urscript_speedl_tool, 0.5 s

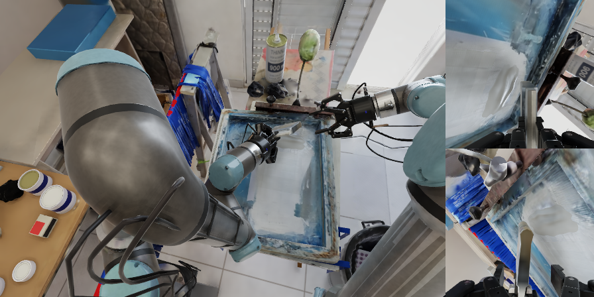R 222 643 484, -88 46 10, 29 69 -66, 61. L 91 658 452, 50 53 68, -23 -68 70, 14. Camera 775, -11 84 53, 99 13 0

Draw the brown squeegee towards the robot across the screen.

speedl(in_tool([0.002, 0.001, 0.044, 0.01, -0.01, 0.01]), a=5) # right
rq_move(75) # right
speedl(in_tool([0.000, 0.000, 0.000, 0.00, 0.00, 0.00]), a=5) # left
rq_move(255) # left
